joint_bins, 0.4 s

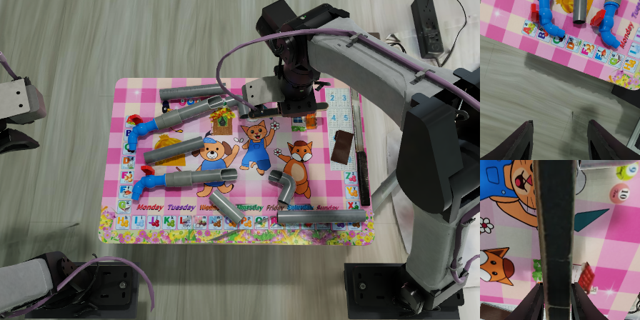R joints 31 125 98 -64 0 -66, 351 -98 63, -2 -2 -100, 99 13 -2, 19. L joints 22 84 76 -83 20 92, 244 350 202, 11 -32 -94, -94 -35 1, 40. Camera 55 7 715, 27 0 -96, 0 -100 0

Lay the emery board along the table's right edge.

128 130 130 126 128 128 40 128 128 128 128 128 128 115
